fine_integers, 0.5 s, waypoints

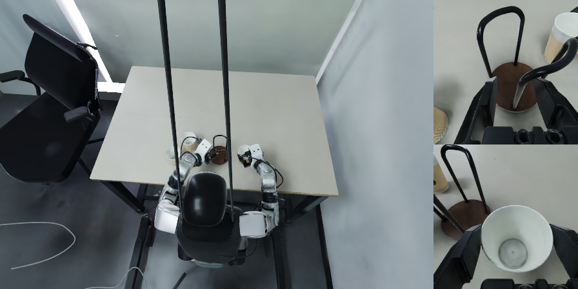R 367 -138 81, 78 46 -42, 51 -86 -1, 71. L 360 11 86, 64 -58 -49, -67 -74 -1, 40. Camera -160 -25 1029, 51 2 -86, 7 -100 1
36719,-13812,8071,-23421,-6334,-14949,7123,36030,1093,8573,22779,-8865,13287,4009

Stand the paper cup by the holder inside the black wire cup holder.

36651,-12814,14071,-23422,-6378,-14972,6796,33697,5947,10573,22826,-8823,13402,4797
